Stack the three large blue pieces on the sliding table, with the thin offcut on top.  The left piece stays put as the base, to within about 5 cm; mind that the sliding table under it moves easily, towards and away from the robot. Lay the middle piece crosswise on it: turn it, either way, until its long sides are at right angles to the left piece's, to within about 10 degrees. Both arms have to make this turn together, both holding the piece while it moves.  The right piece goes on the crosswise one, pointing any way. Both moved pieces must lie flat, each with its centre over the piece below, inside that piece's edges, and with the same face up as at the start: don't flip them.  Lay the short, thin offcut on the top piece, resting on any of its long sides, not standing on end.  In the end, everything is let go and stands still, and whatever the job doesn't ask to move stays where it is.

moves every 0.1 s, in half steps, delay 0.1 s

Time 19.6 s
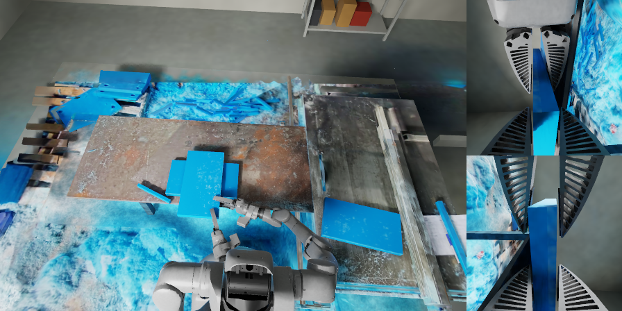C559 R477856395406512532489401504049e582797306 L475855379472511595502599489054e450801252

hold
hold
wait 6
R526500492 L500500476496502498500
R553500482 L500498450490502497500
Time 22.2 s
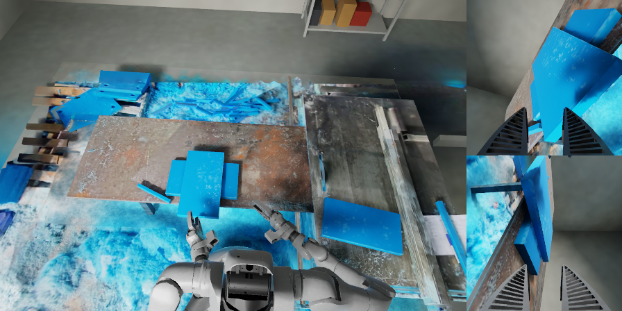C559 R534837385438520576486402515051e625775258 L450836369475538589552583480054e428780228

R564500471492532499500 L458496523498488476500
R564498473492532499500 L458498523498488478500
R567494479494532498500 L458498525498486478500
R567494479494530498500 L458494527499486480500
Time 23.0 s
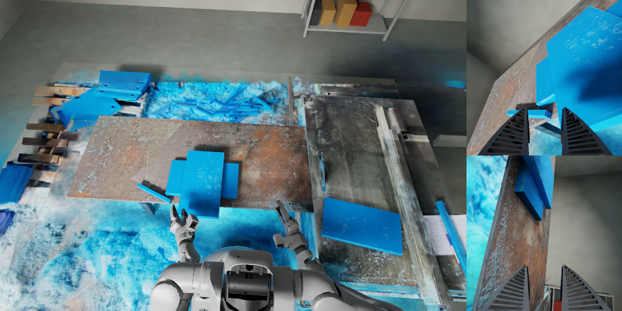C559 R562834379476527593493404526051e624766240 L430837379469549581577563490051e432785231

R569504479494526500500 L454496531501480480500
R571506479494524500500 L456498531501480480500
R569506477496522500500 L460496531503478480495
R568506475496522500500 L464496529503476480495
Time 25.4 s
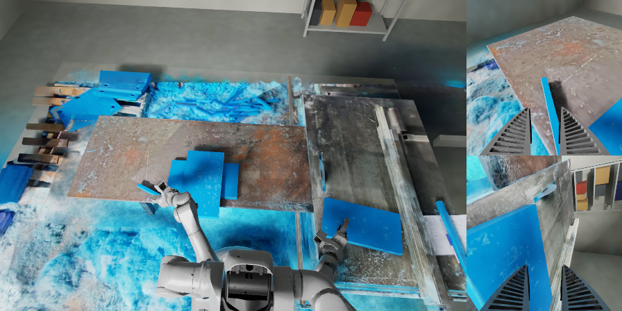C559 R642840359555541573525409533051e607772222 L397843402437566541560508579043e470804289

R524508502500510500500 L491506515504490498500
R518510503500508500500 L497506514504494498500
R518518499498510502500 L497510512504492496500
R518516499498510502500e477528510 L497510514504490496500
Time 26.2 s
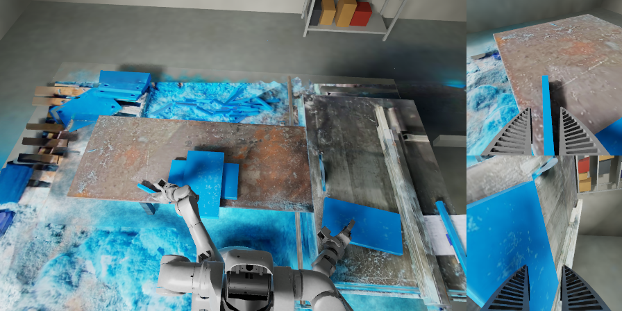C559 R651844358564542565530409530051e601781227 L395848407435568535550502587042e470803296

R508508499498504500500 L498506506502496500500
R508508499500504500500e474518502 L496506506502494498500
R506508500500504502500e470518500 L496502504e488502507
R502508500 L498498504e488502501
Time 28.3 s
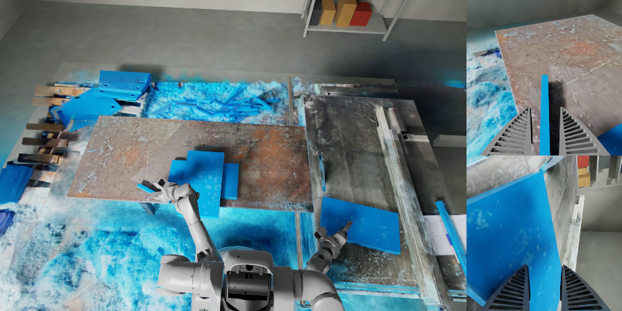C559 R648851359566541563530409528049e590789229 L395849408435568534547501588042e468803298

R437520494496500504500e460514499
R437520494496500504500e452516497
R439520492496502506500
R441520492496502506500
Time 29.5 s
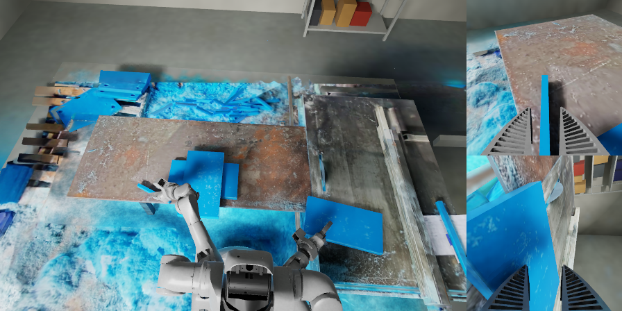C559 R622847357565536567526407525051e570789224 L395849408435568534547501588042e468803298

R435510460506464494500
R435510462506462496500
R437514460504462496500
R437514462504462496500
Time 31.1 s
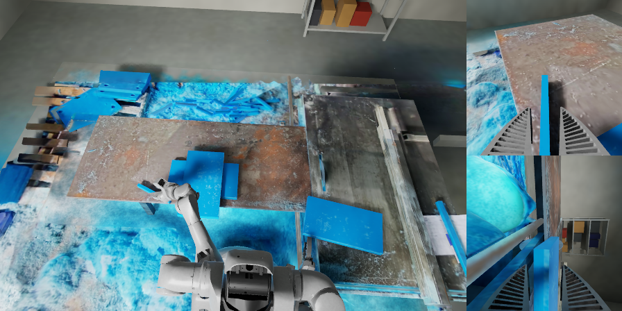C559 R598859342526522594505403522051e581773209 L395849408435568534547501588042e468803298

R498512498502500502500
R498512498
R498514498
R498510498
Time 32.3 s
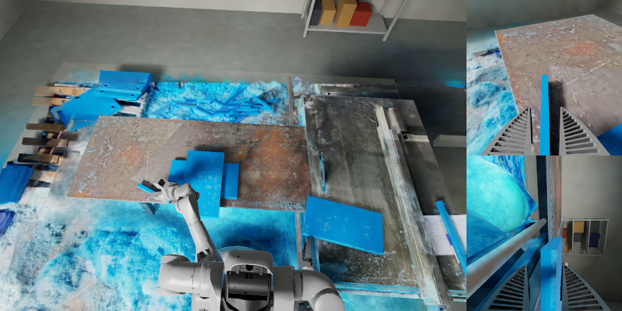C559 R598862342526522594506402521051e581775211 L395849408435568534547501588042e468803298

hold
hold
R507502516504500500500 L494512502
R515502535508500497500 L490524505
R519500547510500497500 L486532505
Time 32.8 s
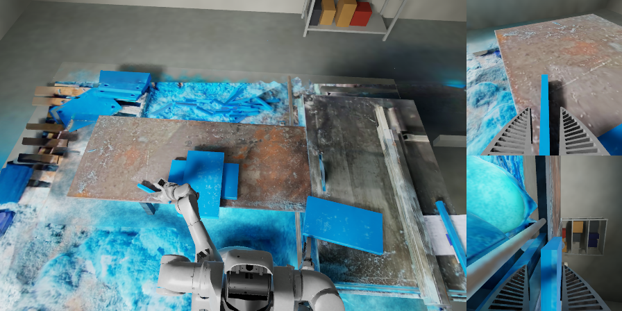C559 R599863344526519595505402519051e581777213 L394851408435568534547501588042e467803298

R521500549510500497500 L486532507
R521498549510500497500 L486532507
R523498548510502497500 L488530507
R519498539506502498500 L491522509
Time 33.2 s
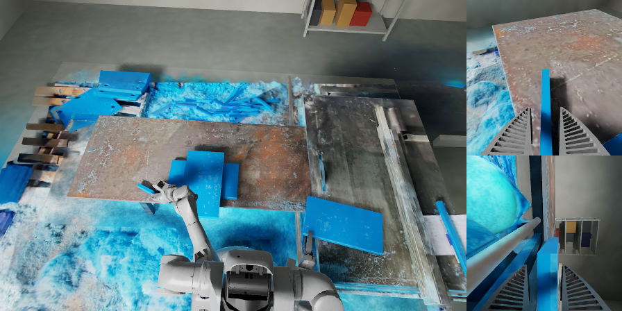C559 R602863353526513596504401512051e580783218 L392858409435568534547501588042e465804297

R512496529 L491516509e480504499
R507498514502500500493e490508507 L494508506502500500493e482502497
R506498506502500498493e490504501 L494500500500500502493
R500500502500500498486 L498500498500500500486
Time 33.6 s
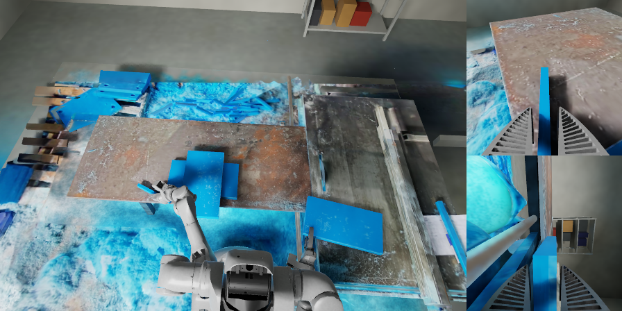C559 R604863357527512596504401511043e580786221 L390860410435568534547501588034e462804297

R500496502500500500486 L500500500500500500486
R502498502500500500486 L500500500500500500486
R502500502500500500486 L500500498500500500488
R502500502500500500493 L500500498500500500489
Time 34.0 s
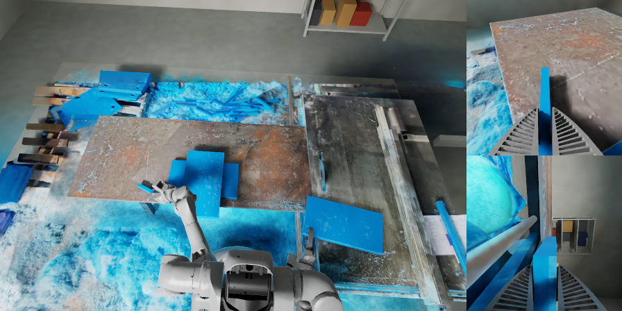C559 R604863357527511596504401511036e579786221 L390860410435568534547500588016e462804297

R502500500500500500493 L500500500500500500490
R502500500500500500493 L500500500500500500494
L500500500500500500494
R502486500 L500488500500500500494
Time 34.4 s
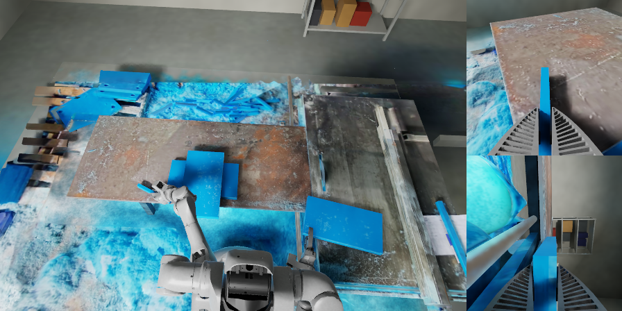C559 R604863357527511596504401511036e579786221 L390860410435568534547501588016e462804297

R502474500 L500474500
R502458500 L502442502
R504446502 L502416504
R502442500 L502406506500510500490
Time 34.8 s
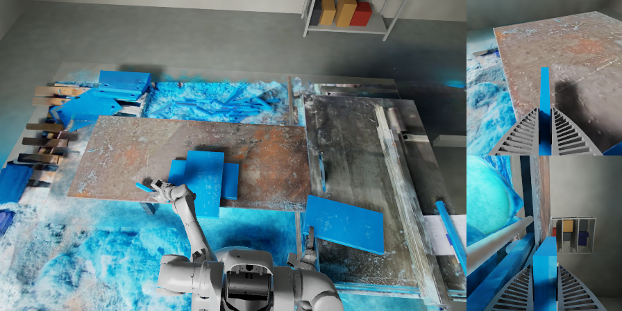C559 R604857357527512596505401511036e581782218 L390850409435568534547501588016e463804299

R502442500 L504406506500518500490
R502444500 L500416504500524500490
R502442500 L500424504502528500490e480502503
R502442500 L498436500502530500490e472502502
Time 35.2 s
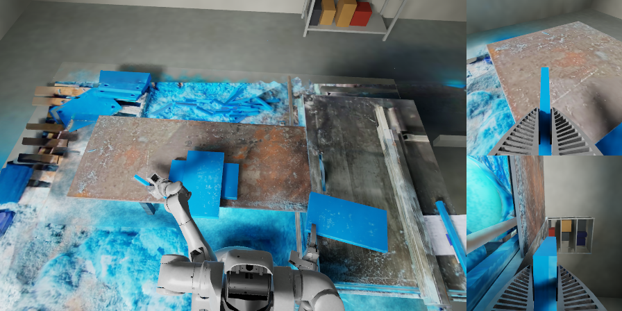C559 R604846357527512596505401511036e583777213 L391834410442568544561500579016e459804300

R502442500 L496454502500524502490
R502464500 L498466500500518502490
R502484500 L489482493498508502490e434504479
R502492500 L483492487e469500488
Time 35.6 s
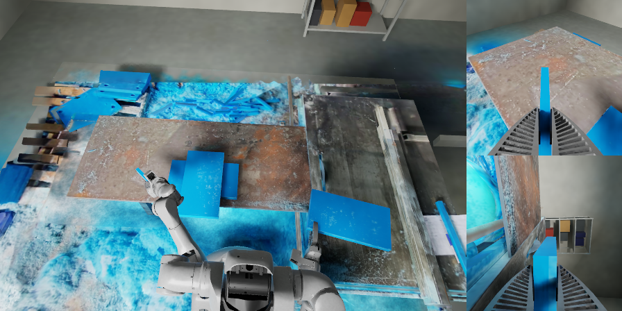C559 R603840357526512596505401511036e584773210 L392827411448568552570499571016e451804298

R502490502 L494500494
R502490502
R502492502
R502492502
R502492502
R502492502
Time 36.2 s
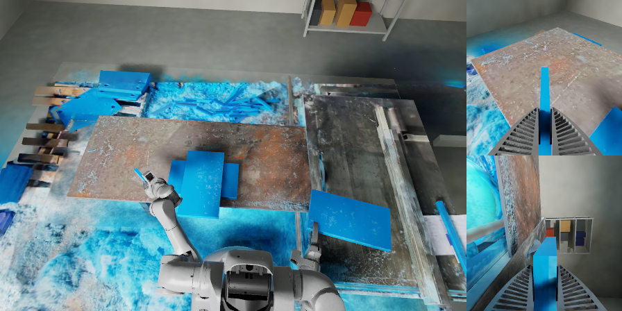C559 R603840357527512596505401511036e584773210 L391827410448567552571500571016e449804297

R502492502
R502492502
R502494502
R502496502
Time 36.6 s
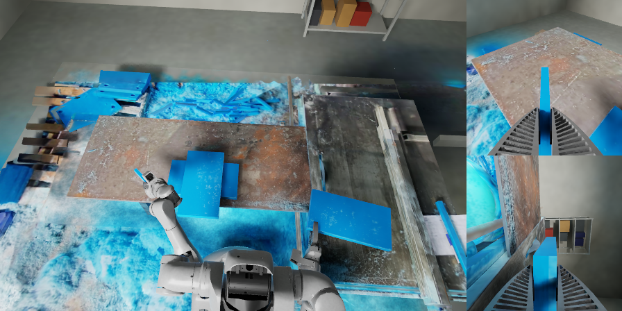C559 R604840357527512596504401511036e585773210 L391827410448568552571500571016e449804297

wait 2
R488498503500496498490
R476498502500494498490
R456500503500488500490
R444502504500484502490
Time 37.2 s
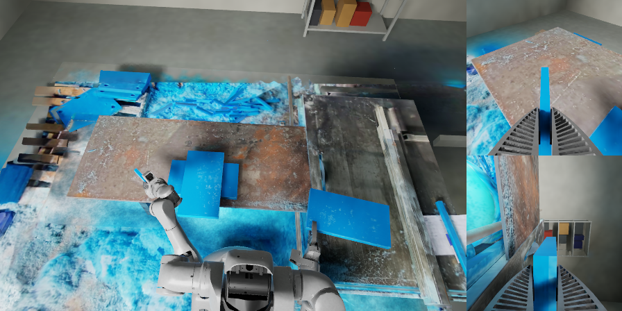C559 R600839357523511597502401511036e586773210 L391827410448568552571500571016e449804297

R430502505500480502490
R424502503498480500490
R422502504498478500490
R422502504500478502490
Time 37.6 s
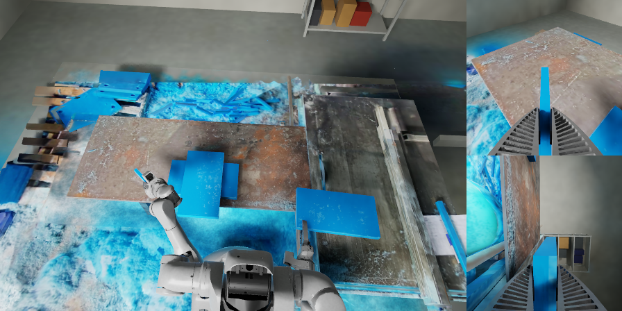C559 R586839358509511599501401511036e589772211 L391827410448568552571500571016e449804297

R422502504500478502490
R424502505500480500490
R424504505500480500490
R422502506500478500490
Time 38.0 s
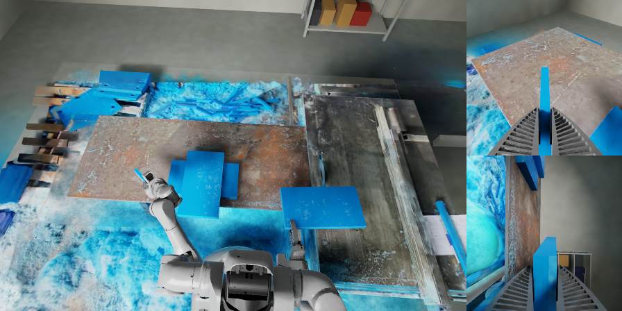C559 R571839359495511599500401511036e592772212 L391827410448568552571500571016e449804297

R424504505498478500490
R424502505498478502490
R422498508500478502490
R420498506502478500490
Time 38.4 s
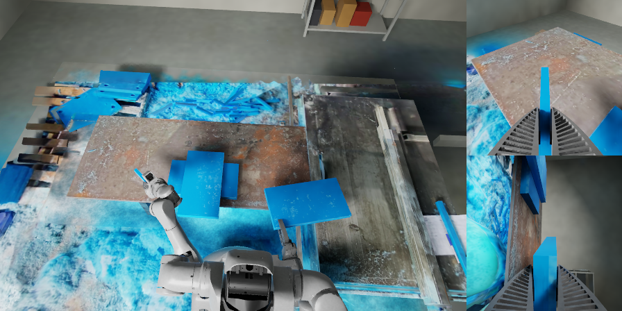C559 R556839360480512597498401512036e596773215 L391827410448568552571500571016e449804297

R422498506500478500490
R426502505500480500490
R424498505500480502490
R424500507500478502490
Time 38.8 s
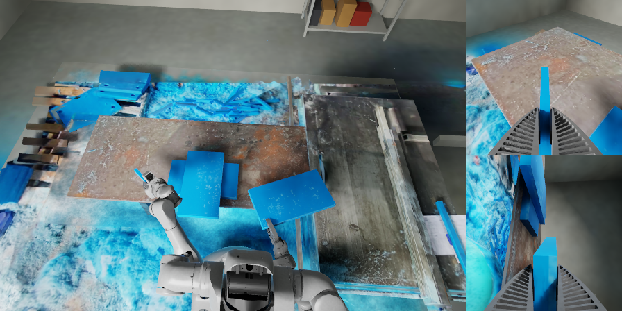C559 R541839360466512593496401511036e598776219 L391827410448568552571500571016e449804297

R424500507500478500490
R424502505500478500490
R424500505500478500490
R424500505500478500490
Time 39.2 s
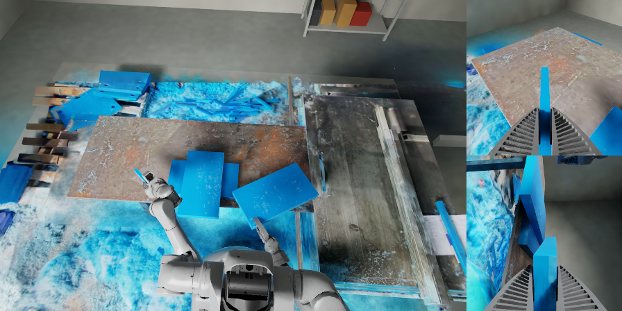C559 R525839361452512587495401510036e600780224 L391827410448568552571500571016e449804297

R424500505500480500490
R426502505500480500490
R426500507500478500490
R426500507500478500490
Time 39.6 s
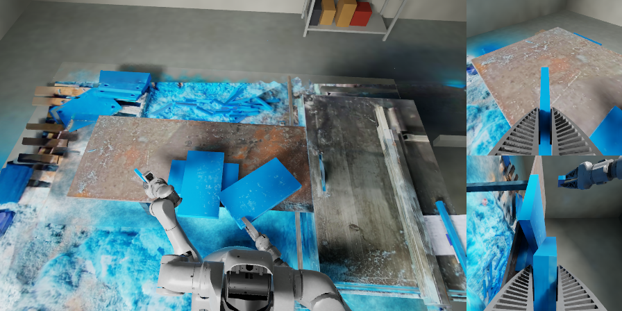C559 R511839362440512579493401510036e600785231 L391827410448568552571500571016e449804297

R424498507502478500490
R424500507502480500490
R426500507500480500490
R426500507500480502490
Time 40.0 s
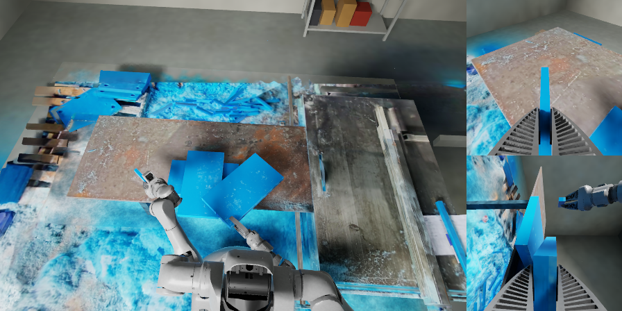C559 R496840362429512569491401509036e598791239 L391827410448568552571500571016e449804297

R426498507500478502490
R424500507500478500490
R424500509500480500490
R424502509500480502490
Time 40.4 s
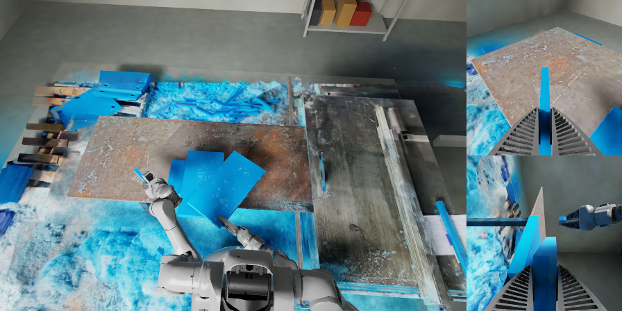C559 R481841363420512558490401508036e595797250 L391827410448568552571500571016e449804297

R426504509502478502490
R430506509502480500490
R456500507500488500490
R460502505500490500490
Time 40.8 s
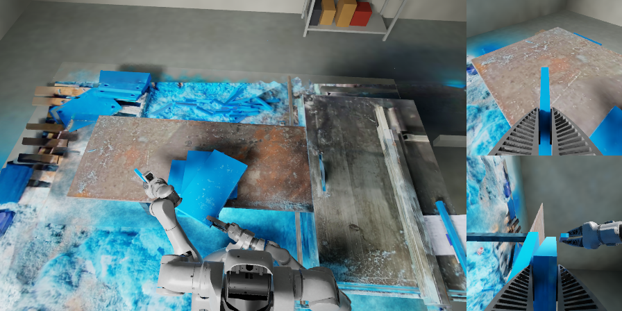C559 R469842364413512548490401506036e590801260 L391827410448568552571500571016e449804297

R456508501500488500490
R460506501500490502490
R470504504500492502490
R472504500500492500490
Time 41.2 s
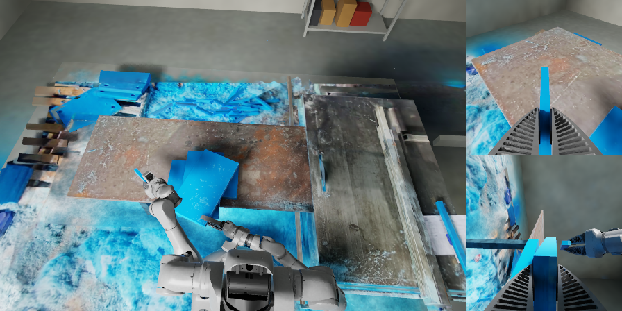C559 R462844365410512543490401505036e587803266 L391827410448568552571500571016e449804297

R478502500500494500490
R488506497
R494512496
R496512494
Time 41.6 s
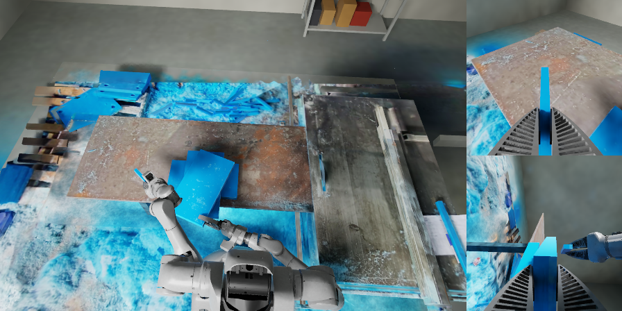C559 R460845365409512541489401505036e585804268 L391827410448568552571500571016e449804297

R496506494
R494506496
R494508496
R496510494
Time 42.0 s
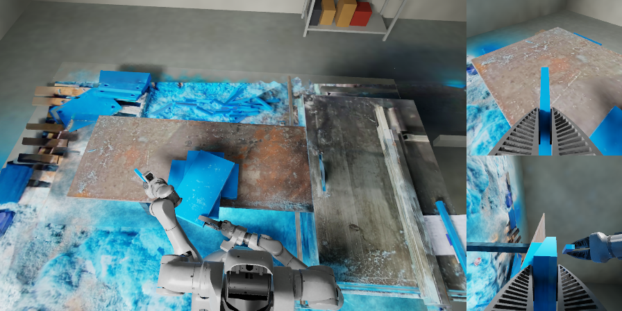C559 R460847365409512541489401505036e584804269 L391827410448568552571500571016e449804297

R496508494
R496504496498498500520
R496500496498498500520
R496500496498498502513
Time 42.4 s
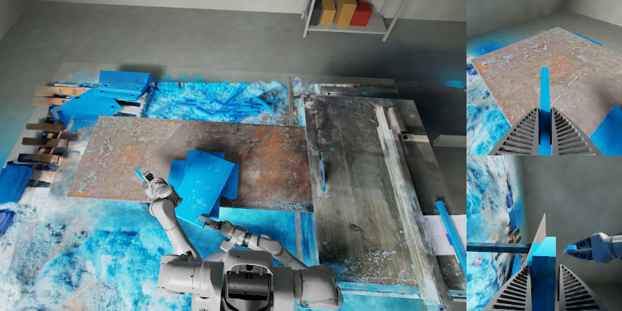C559 R460848365409512540489401504053e584804269 L391827410448568552571500571016e449804297

R496500496
R496502496
R496502494
R496502494
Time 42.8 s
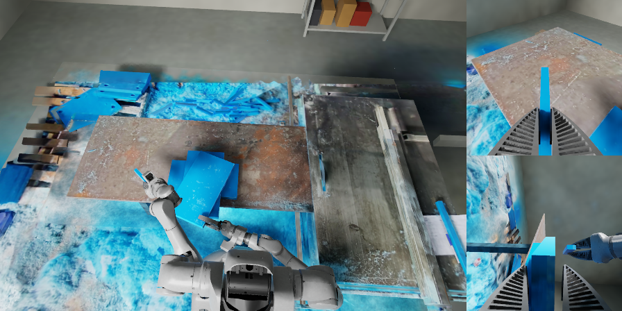C559 R460848365409511540490401505054e584804270 L391827410448568552571500571016e449804297

R498500496
hold
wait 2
R523500488 L527500510500510500490
R548500477 L554500520500520500490
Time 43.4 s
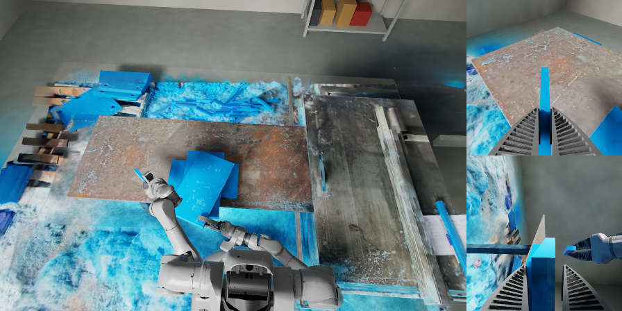C559 R461847364409511539490401505054e586804269 L393827411449567554572500569016e447804296

R564500471 L562502522498524500490
R564502469 L561504518498524500490
R548500475500502498500 L561504516498524500490
R533496480 L561504516498524500490
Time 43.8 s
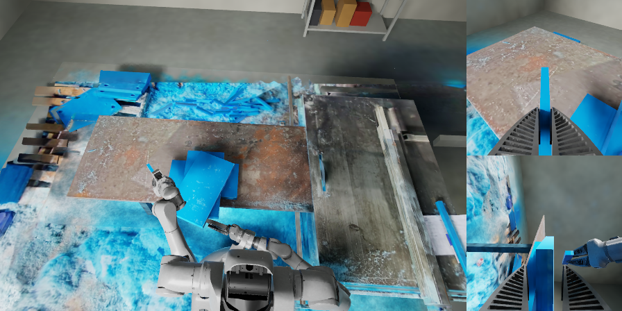C559 R472847359409511540490401505054e593801264 L407827416459567562583499555016e442804293

R525492484500504500500 L561504516498526502490
R527494486 L563504514498526502490
R525494486500504500500 L561508512498526502490
R525492488500506500500 L563510512498526500490
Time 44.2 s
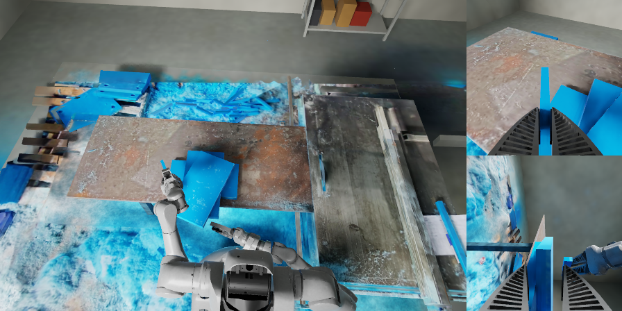C559 R477846355410511541490401505054e598798259 L421827420471567568592500539016e435803291

R525492486 L565510509498528500490
R527492484500504500500 L565510509498528502490
R527492486 L565510507500528502490
R525492486500504498500 L567510505500528500490
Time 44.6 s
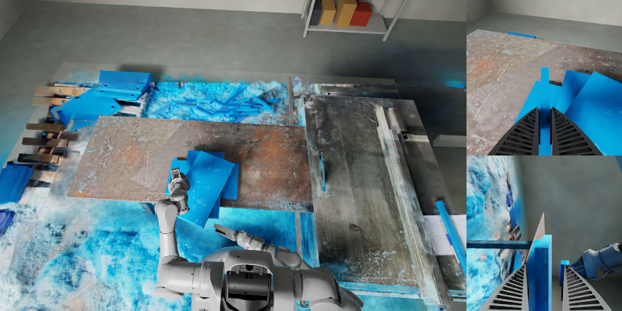C559 R481844352411511543490401506054e601795255 L435829422486567572598500519016e426800290

R525492486500506498500 L564510501500528500490
R525494484 L568510503500528500490
R525494484500504500500 L564512499500528500490
R523494488 L554510498500524502490e430456505
